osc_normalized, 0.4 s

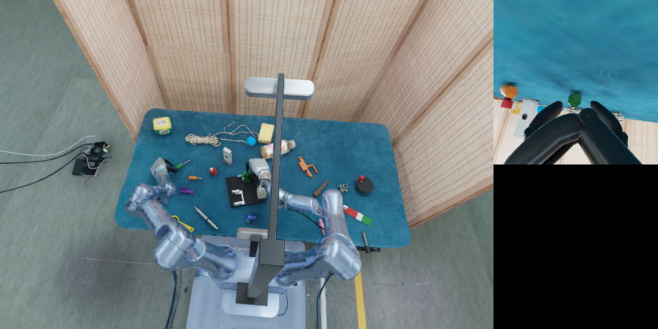R 451 52 62, -19 68 -71, 96 27 0, 15, tips -28 100 106, -50 113 131, -52 87 95, -55 85 65, -70 83 53. L 476 431 20, 53 -63 -57, 68 72 -17, 32, tips 22 99 117, 45 121 139, 38 76 82, 48 74 63, 62 70 51. Camera -155 32 1297, 47 2 -88, 8 -100 2

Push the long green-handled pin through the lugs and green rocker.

[0.000, 0.000, 0.000, 0.000, 0.000, 0.000, 1.00, 0.000, 0.000, 0.000, 0.000, 0.000, 0.000, 0.000, 0.000, 0.000, 0.000, 0.000, 0.000, 0.000, 0.000, 0.000, 0.037, -0.039, -0.037, 0.000, 0.000, 0.000, 0.36, 0.000, 0.000, 0.000, 0.000, 0.000, 0.000, 0.000, 0.000, 0.000, 0.000, 0.000, 0.000, 0.000, 0.000, 0.000]
